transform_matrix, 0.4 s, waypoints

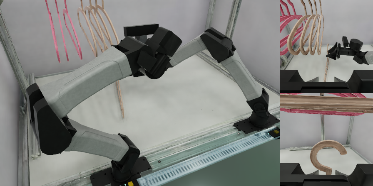R 439 163 138, 19 98 3, 98 -19 2, 43. L 176 187 285, 97 -6 -23, -6 -100 -2, 40. Camera -414 422 629, 75 -33 -58, -41 -91 0
right matrix: -0.029 0.981 0.193 0.439 -0.020 -0.194 0.981 0.163 0.999 0.024 0.025 0.138; gripper: 0.043
left matrix: 0.231 -0.062 0.971 0.176 -0.030 -0.998 -0.056 0.187 0.973 -0.016 -0.232 0.285; gripper: 0.040

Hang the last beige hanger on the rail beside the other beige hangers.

right matrix: 0.002 0.975 0.221 0.443 0.002 -0.221 0.975 0.163 1.000 -0.001 -0.002 0.131; gripper: 0.044
